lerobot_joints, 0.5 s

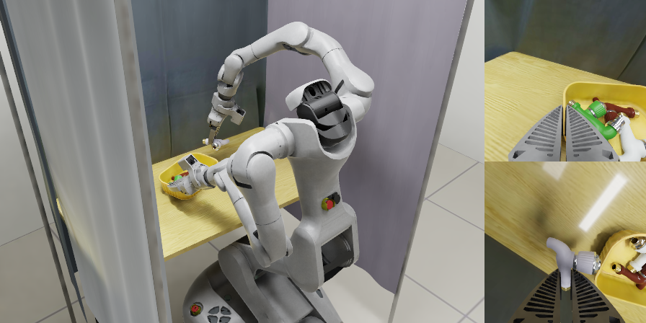R joints 47 -16 -144 -77 -45 41 8, 635 -115 98, 31 8 -95, -53 84 -10, 18. L joints 91 -5 17 -138 -18 55 42, 516 169 62, 81 18 -56, 27 -96 9, 4. Camera -848 954 1235, 63 -53 -56, -64 -77 0
{"right_j1.pos": 47.2, "right_j2.pos": -15.7, "right_j3.pos": -143.9, "right_j4.pos": -76.8, "right_j5.pos": -45.3, "right_j6.pos": 41.0, "right_j7.pos": 8.0, "right_grip.pos": 15, "left_j1.pos": 91.4, "left_j2.pos": -5.4, "left_j3.pos": 16.7, "left_j4.pos": -137.7, "left_j5.pos": -17.7, "left_j6.pos": 54.6, "left_j7.pos": 42.3, "left_grip.pos": 3}

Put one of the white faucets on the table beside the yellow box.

{"right_j1.pos": 47.7, "right_j2.pos": -23.5, "right_j3.pos": -151.9, "right_j4.pos": -77.0, "right_j5.pos": -78.3, "right_j6.pos": 28.0, "right_j7.pos": -20.7, "right_grip.pos": 0, "left_j1.pos": 91.4, "left_j2.pos": -5.4, "left_j3.pos": 16.7, "left_j4.pos": -137.7, "left_j5.pos": -17.7, "left_j6.pos": 54.6, "left_j7.pos": 42.3, "left_grip.pos": 0}
